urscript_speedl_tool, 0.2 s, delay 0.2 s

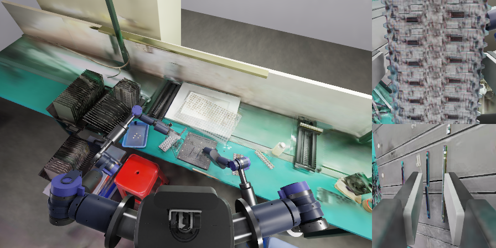R 149 1224 556, -41 72 56, 63 67 -39, 17. L -32 1137 642, 88 39 -28, 10 -72 -69, 76. Camera 1272, 2 84 54, 100 -2 0

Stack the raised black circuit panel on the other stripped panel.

speedl(in_tool([0.084, -0.118, -0.012, 1.01, -0.47, 0.03]), a=5) # right
rq_move(112) # right
speedl(in_tool([-0.028, 0.033, 0.120, -0.21, 0.70, -1.00]), a=5) # left
rq_move(79) # left
